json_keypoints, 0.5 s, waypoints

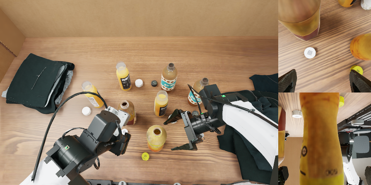R 187 -62 142, -24 83 -50, -96 -26 3, 92. L 188 112 140, 41 -29 -87, -42 -90 10, 62. Camera 49 8 752, 44 7 -89, 4 -100 -6
{"right": {"points": [215.9, -162.0, 202.0, 240.4, -47.5, 140.3, 132.7, -77.0, 143.9]}, "left": {"points": [138.6, 146.2, 243.6, 170.9, 74.7, 144.0, 205.0, 148.9, 135.6]}}

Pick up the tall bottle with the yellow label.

{"right": {"points": [220.9, -158.6, 208.5, 246.2, -42.3, 150.6, 138.5, -72.1, 151.5]}, "left": {"points": [138.8, 146.3, 244.0, 170.4, 74.2, 144.6, 204.8, 148.1, 135.7]}}
